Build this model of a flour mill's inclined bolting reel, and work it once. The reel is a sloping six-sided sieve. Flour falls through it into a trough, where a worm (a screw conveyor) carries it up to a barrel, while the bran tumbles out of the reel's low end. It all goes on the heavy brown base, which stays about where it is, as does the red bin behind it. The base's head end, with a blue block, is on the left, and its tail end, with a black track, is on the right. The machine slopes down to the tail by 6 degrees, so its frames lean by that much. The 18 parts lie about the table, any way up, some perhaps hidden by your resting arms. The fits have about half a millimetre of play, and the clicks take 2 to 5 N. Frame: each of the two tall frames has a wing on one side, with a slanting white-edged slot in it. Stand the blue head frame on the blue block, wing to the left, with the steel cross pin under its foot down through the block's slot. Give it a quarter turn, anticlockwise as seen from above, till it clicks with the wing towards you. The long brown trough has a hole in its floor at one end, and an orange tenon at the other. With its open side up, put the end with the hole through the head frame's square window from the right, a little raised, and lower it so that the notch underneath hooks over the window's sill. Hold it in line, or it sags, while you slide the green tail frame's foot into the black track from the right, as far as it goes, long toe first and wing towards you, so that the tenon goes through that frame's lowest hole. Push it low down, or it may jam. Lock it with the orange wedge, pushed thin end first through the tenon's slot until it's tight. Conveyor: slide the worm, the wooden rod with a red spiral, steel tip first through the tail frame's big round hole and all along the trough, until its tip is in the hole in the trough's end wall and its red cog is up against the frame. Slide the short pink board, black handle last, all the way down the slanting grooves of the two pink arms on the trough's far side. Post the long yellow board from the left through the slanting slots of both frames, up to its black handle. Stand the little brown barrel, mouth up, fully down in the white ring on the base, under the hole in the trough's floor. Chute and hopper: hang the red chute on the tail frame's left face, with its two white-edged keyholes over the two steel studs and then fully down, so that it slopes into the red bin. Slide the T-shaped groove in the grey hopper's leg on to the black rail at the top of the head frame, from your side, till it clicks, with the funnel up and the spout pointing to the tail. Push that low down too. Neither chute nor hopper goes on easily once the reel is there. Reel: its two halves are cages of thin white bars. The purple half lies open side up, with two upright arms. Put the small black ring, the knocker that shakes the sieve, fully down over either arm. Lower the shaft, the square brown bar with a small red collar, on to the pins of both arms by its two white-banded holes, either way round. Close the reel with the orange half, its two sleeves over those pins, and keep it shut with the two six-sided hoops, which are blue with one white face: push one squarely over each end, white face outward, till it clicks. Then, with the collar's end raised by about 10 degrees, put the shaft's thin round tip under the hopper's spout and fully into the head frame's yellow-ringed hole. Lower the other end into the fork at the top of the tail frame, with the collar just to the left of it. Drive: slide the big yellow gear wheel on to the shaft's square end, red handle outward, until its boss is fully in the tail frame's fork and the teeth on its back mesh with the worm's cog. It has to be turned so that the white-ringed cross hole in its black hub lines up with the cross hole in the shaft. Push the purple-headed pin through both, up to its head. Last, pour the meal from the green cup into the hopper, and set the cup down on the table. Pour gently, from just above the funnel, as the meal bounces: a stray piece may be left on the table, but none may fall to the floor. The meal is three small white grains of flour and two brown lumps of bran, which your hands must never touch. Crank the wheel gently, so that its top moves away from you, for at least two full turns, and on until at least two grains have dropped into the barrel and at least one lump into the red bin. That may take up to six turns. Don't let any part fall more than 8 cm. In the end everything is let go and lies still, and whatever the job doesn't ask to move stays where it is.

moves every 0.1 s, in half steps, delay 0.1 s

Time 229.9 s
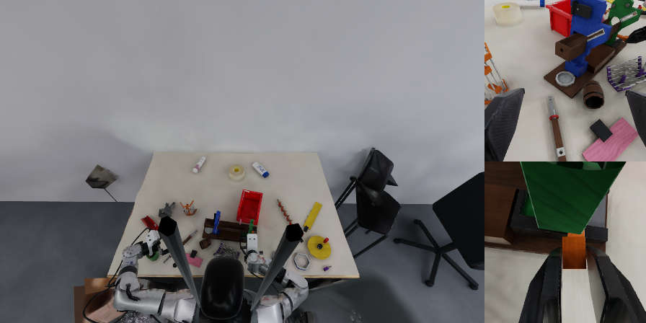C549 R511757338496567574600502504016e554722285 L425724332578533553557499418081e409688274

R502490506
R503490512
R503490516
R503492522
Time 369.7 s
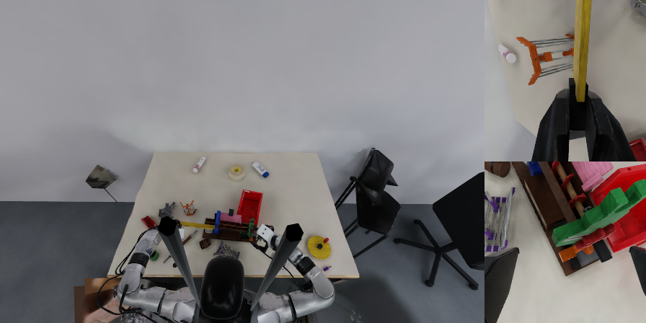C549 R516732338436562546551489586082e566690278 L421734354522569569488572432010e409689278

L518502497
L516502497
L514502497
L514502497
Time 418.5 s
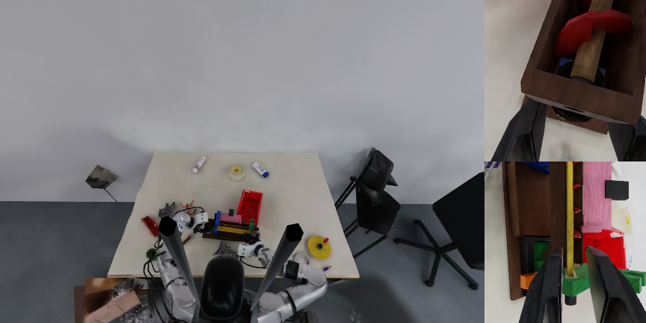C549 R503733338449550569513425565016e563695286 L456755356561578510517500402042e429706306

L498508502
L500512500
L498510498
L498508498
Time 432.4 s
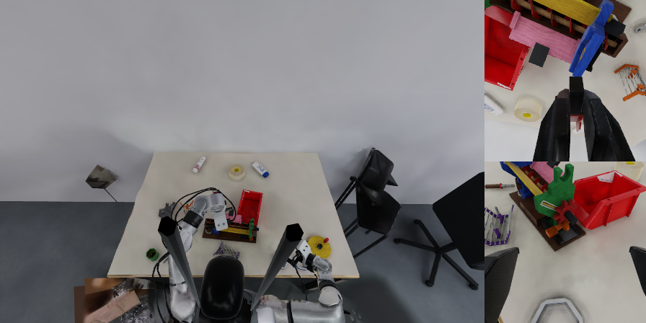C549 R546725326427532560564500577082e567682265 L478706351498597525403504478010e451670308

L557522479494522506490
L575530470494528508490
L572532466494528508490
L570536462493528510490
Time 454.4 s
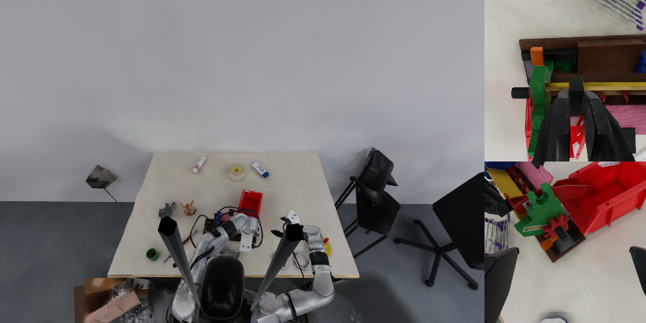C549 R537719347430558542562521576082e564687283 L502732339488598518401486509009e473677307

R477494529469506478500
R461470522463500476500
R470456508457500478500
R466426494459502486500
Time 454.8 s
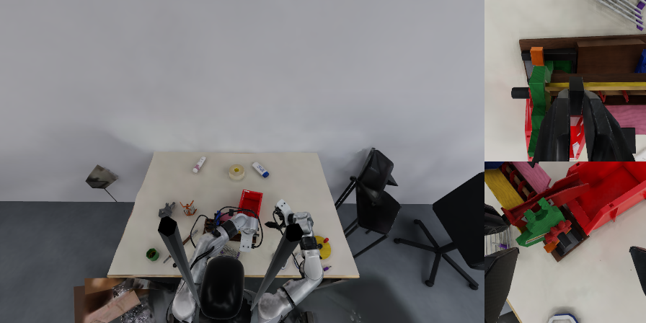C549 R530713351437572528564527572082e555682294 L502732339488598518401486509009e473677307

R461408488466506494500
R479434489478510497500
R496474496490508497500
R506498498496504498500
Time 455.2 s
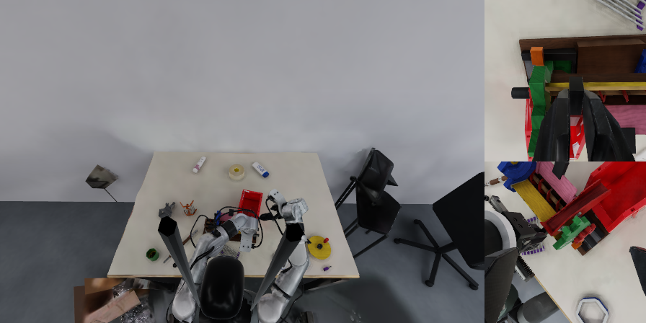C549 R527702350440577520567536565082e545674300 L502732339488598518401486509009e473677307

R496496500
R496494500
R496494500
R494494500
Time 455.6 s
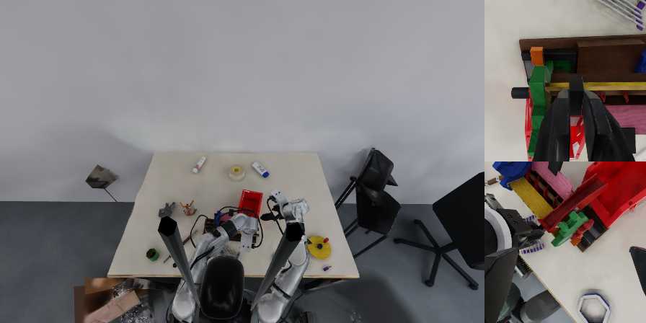C549 R527702349439577519567536565082e545674300 L502732339488598518401486509009e473677307

R494496500
hold
hold
hold
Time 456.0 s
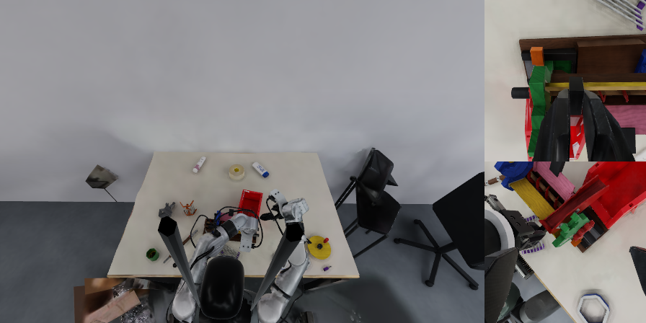C549 R526702349440577519567536565082e545674300 L502733339488598518401486509009e473678308

L500500500498498498490
L500500500494496496490
L504500500496498496490
L508498498
L508498496
L510500495
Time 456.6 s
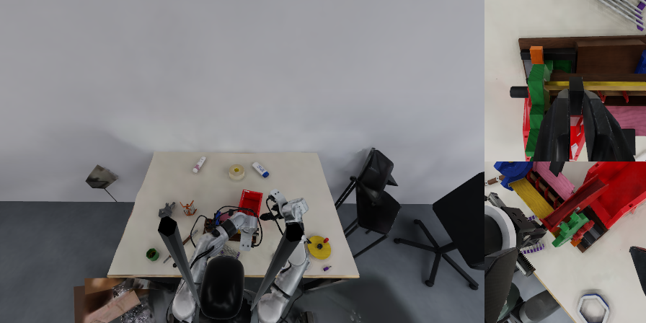C549 R526702349440577519567536565082e545674300 L502733339488598517401487508010e473678308

L512500495
L514500493
L512500493
L508500494
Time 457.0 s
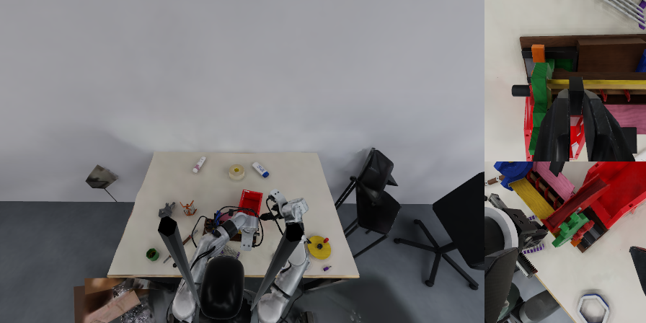C549 R526702349440577519567536565082e545674300 L503732339488598517401486508010e473679308

L506500494
L506500494
L506500494
L506500496
L504500496
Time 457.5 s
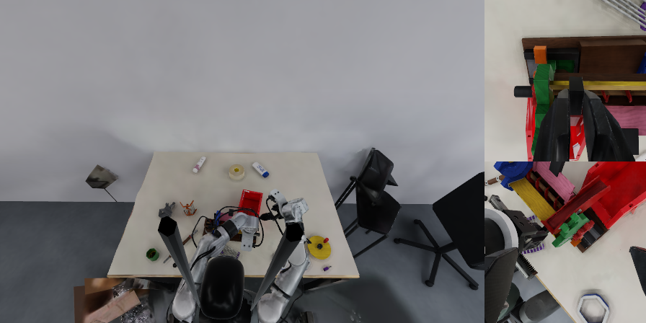C549 R526702349440577519567536565082e545674300 L503733339489598516401487508010e474679308

hold
hold
hold
hold
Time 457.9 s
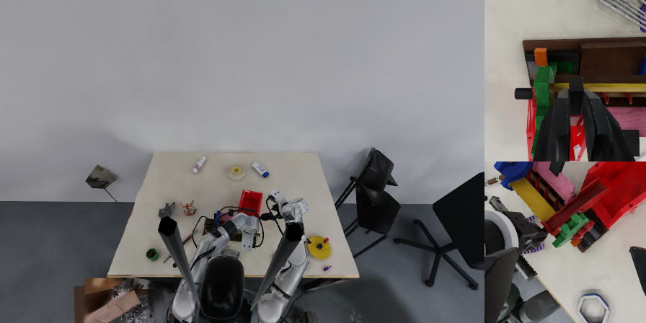C549 R526702349440577519567536565082e545674300 L503733338488598516401487508010e474679308

L500498502498500498490
L496498502
L496498502
L494500500
L494500498
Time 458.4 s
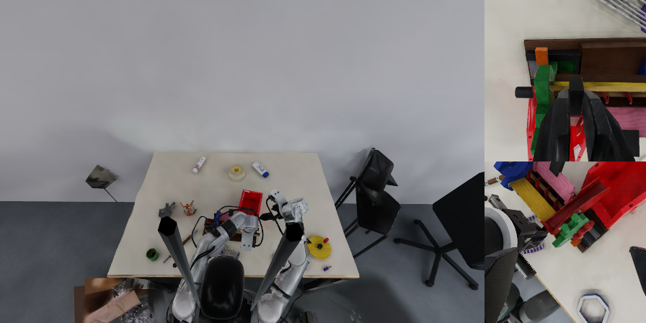C549 R526702349440577519567536565082e545674300 L503733338490598514401488508010e473679308

L494498500
L494498502
L494498504
L494498504
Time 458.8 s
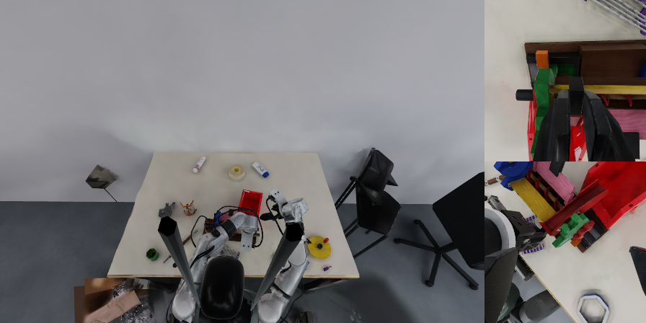C549 R526702349440577519567536565082e545674300 L503732338490598514401489509010e473679308

L494498504
L496500502
L496500502
hold
hold
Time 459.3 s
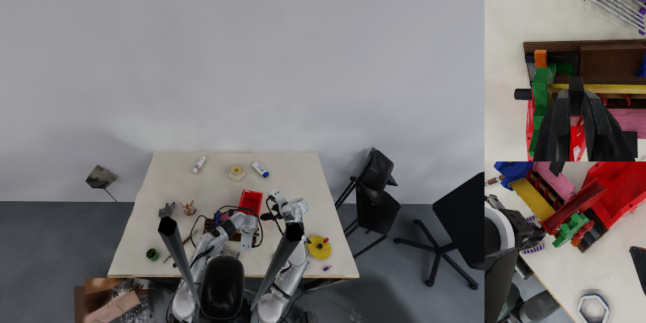C549 R526702349440577519567536565082e545674300 L503732338490598514401488508010e473678308

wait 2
L502500502
L502500502498500498490
L506500502
L506502496
L510502495
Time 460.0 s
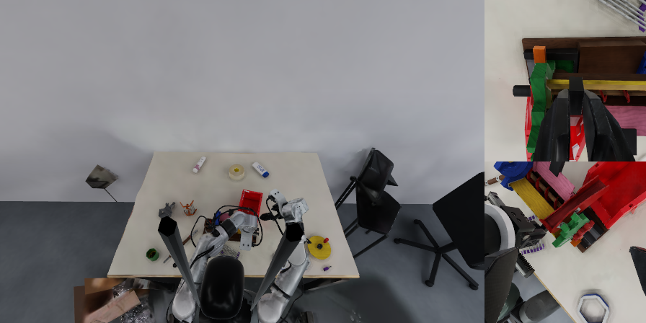C549 R526702349440577519567536565082e545674300 L503732339490598515401488508010e473679308

L510504493
L510504493
L510502493
L508502494
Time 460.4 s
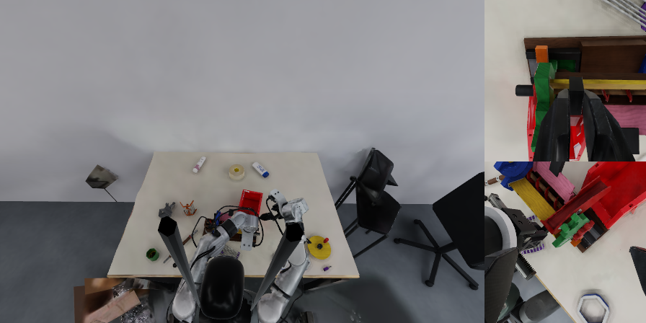C549 R526702349440577519567536565082e545674300 L503732339489598516401488508010e474680308

L508504496
L506504496
L506504494
L506502494
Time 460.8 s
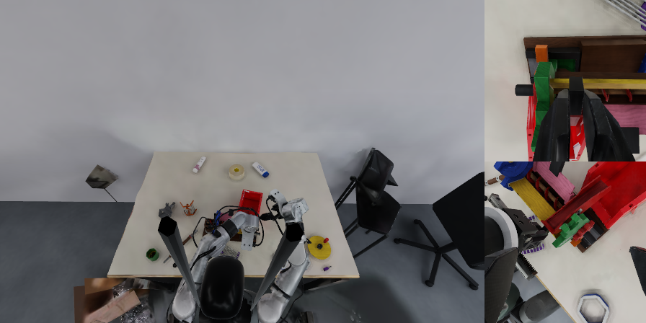C549 R526702349440577519567536565082e545674300 L503732339489598516401488508010e474680308

L506502494
L506500496
L506502496
L504502496
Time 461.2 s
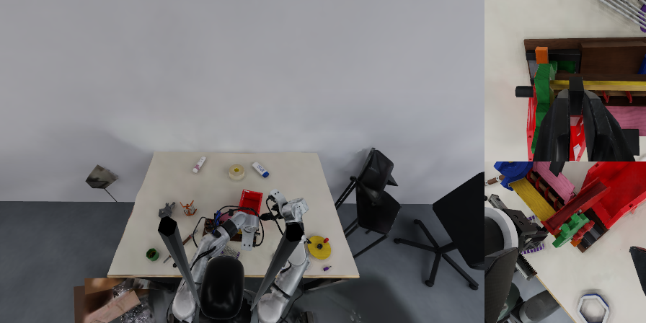C549 R526702349440577519567536565082e545674300 L503732339489598515401488508010e474680308

L504502496
L504500498
L504500498
L504500498
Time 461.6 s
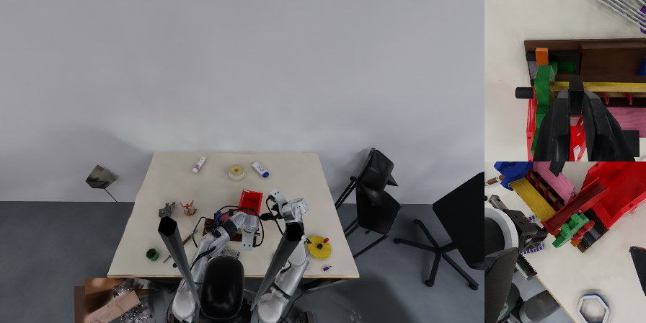C549 R526702349440577519567536565082e545674300 L503732339489598514401488508010e474680308

L504500498
L504500500
L500500500
hold
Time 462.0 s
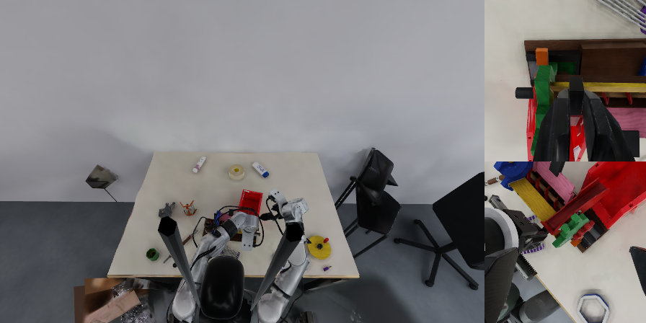C549 R526702349440577519567536565082e545674300 L503732339489598514401488508009e474680308

hold
hold
hold
L498500500502500502490
L496500502
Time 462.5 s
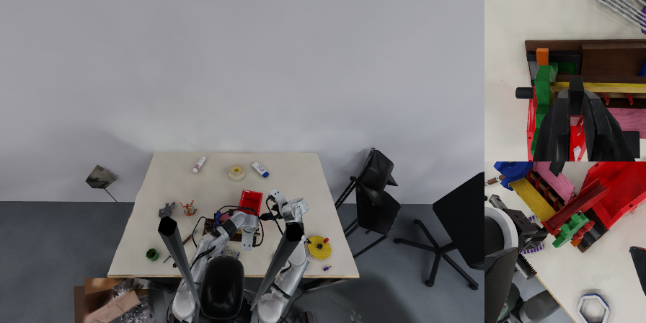C549 R526702349440577519567536565082e545674300 L503732339490598514401489507009e474680308

L492500504502500504491
L490498507
L488500507504502506491
L486500507504500506491
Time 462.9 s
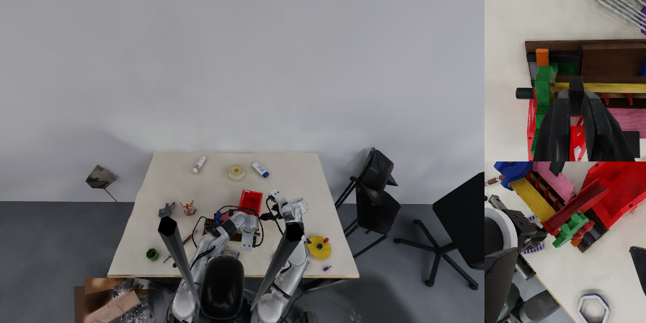C549 R526702349440577519567536565082e545674300 L503732338490598514401488508009e473679308

L486500505504500506491
L486502505504500506491
L482500509504498508491
L481500511504496508491
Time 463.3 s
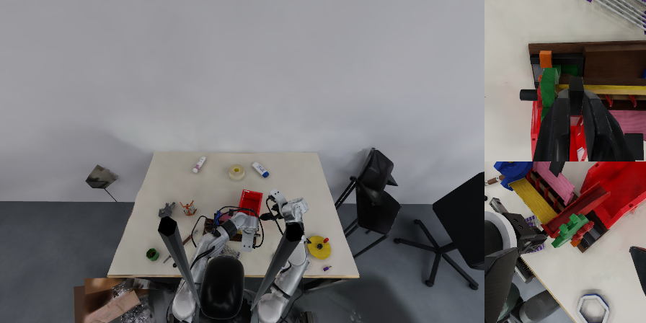C549 R526702349440577519567536565082e545674300 L504733338491599514401490509009e473679308

L481498511504498508491
L481498511504498508491
L484500509504498508491
L486498507502498506491
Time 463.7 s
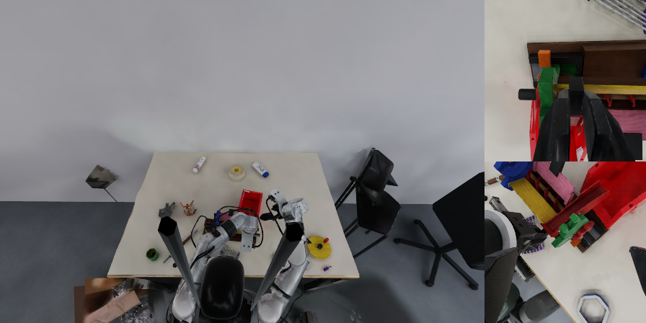C549 R526702349440577519567536565082e545674300 L503733338489598515401488509009e473679308

L494498504
hold
hold
hold
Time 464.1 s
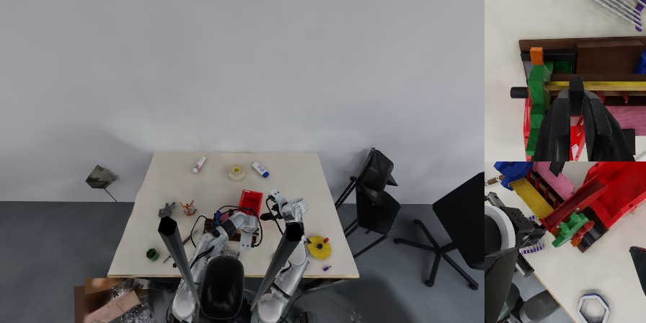C549 R526702349440577519567536565082e545674300 L502732339488598515401487509009e473679308

hold
hold
L500504498
L500504496500498496491
L502504496
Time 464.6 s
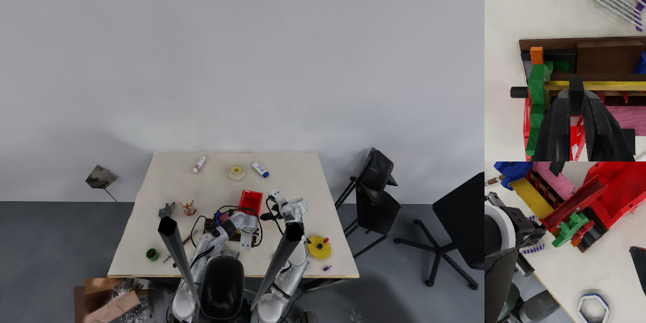C549 R526702349440577519567536565082e545674300 L502733338489598515401487508009e473679308

L504502498
L506498500
L508498500
L510498501
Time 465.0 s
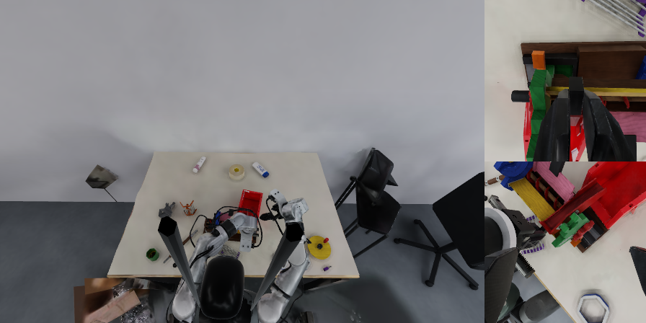C549 R526702349440577519567536565082e545674300 L502733338489598515401488508009e472678308

L510498501
L506498500
L504498498
L504500498
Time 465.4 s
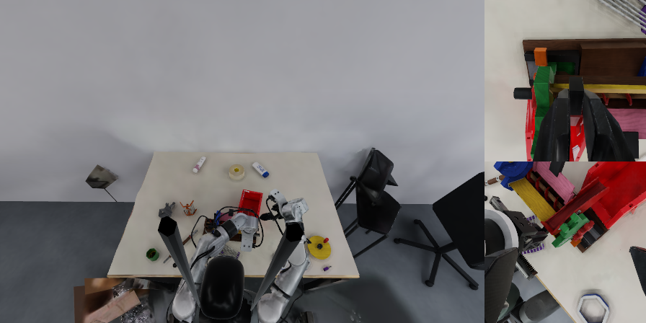C549 R526702349440577519567536565082e545674300 L503733339489598516401488507009e473679308

L504500498
L504500498
L504500498
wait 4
L498500500
L494498500498502500490
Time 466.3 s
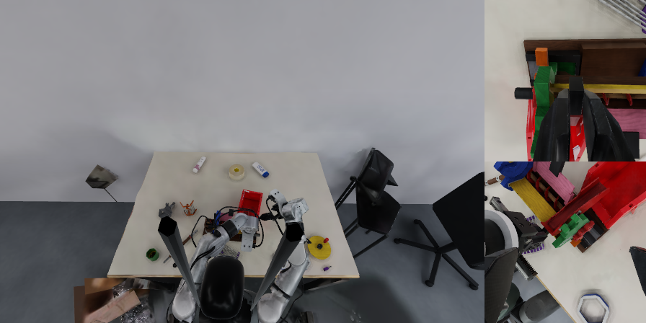C549 R526702349440577519567536565082e545674300 L503733338489598516401488507009e473679308

L494498500
L492498500
L494498500
L494498498
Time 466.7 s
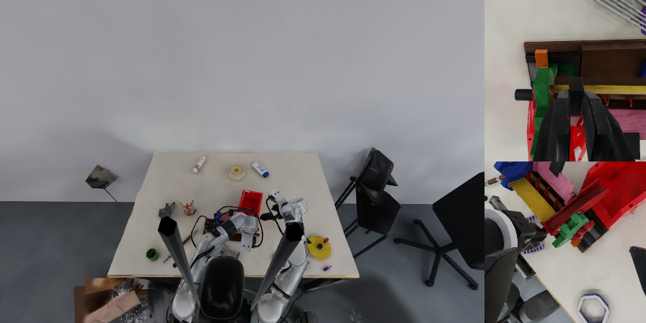C549 R526702349440577519567536565082e545674300 L503733338490598514401488509009e473679308

L496496500
L496494504
L496496506
L496496506
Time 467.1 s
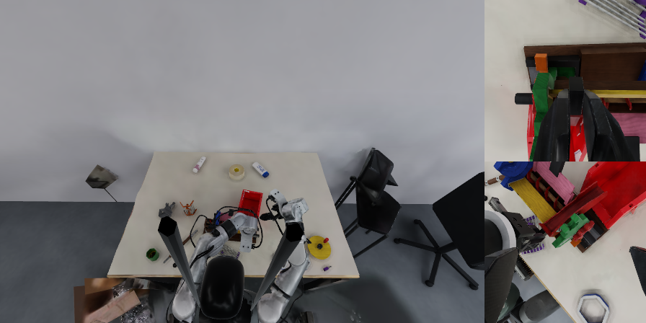C549 R526702349440577519567536565082e545674300 L503733337490599514401489509009e472678308

L496496504
L496496504
hold
hold
hold
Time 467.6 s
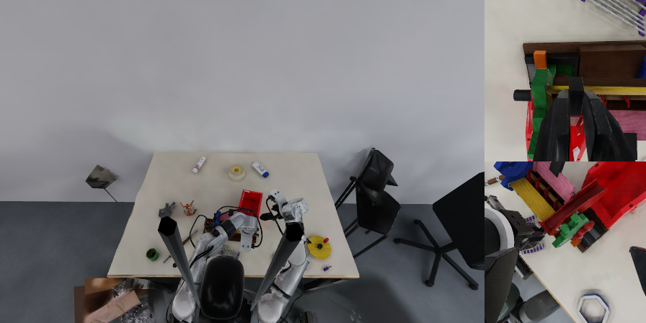C549 R526702349440577519567536565082e545674300 L502732338490598514401489508010e472678308

L502502500
L504502502
L504502500
L504502498
L506504498
L506502498
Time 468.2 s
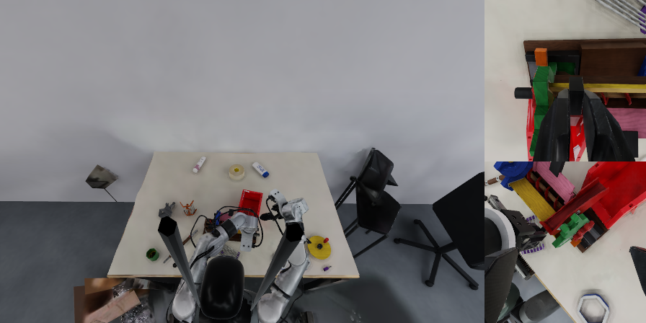C549 R526702349440577519567536565082e545674300 L503732338489598516401488508010e473678308

L508502496
L508502496
L508504494
L508504494
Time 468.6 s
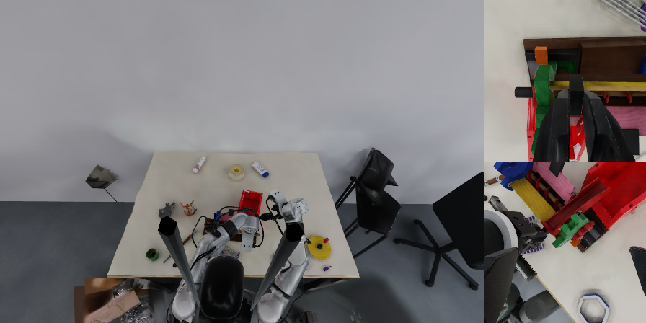C549 R526702349440577519567536565082e545674300 L503732339488598516401487508010e474679308

L506502494
L506502494
L506502494
L506504494
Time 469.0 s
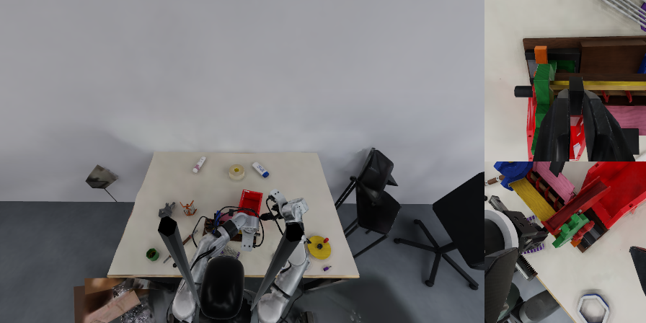C549 R526702349440577519567536565082e545674300 L503732339488598516401487508010e474679308

L504504494
L504502494
L504502494
L504500496
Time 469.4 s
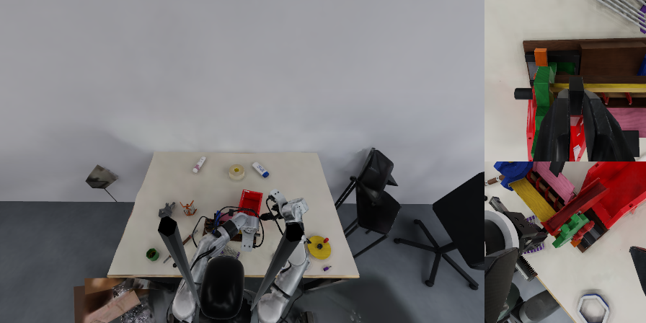C549 R526702349440577519567536565082e545674300 L503733338488598515401487508010e474679308

L504500498
L504500500
L504500500
L504500500
L500500500
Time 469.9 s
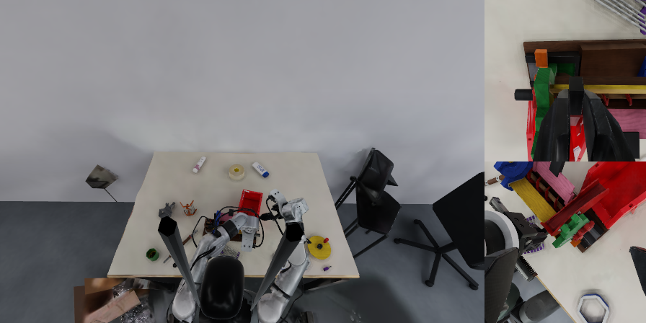C549 R526702349440577519567536565082e545674300 L503733338488598515401487508009e474679308

hold
hold
hold
hold
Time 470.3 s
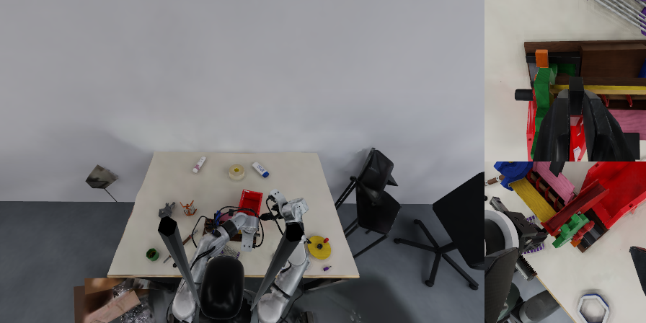C549 R526702349440577519567536565082e545674300 L503733338489598514401488508009e473679308

L498500502
L496498502502500502490
L494498504
L492498504502500504490
L490498507
L488496507
L488496509
